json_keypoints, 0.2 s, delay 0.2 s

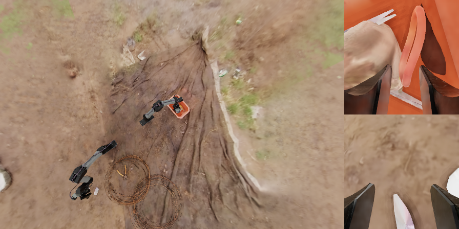R 331 -810 136, 52 -82 -23, -84 -45 -30, 64. L 131 744 114, 46 -12 -88, -31 -95 -3, 32. Camera 384 466 1497, -16 12 -98, 61 79 0
{"right": {"points": [268.1, -711.9, 162.8, 366.3, -791.3, 148.3, 295.6, -829.5, 123.1]}, "left": {"points": [76.3, 758.4, 219.3, 123.5, 719.9, 112.7, 139.3, 769.0, 114.5]}}

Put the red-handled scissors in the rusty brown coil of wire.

{"right": {"points": [278.7, -695.0, 165.6, 380.0, -769.8, 146.6, 309.5, -810.2, 121.1]}, "left": {"points": [80.1, 753.9, 214.4, 126.1, 717.2, 107.1, 140.6, 762.3, 108.4]}}
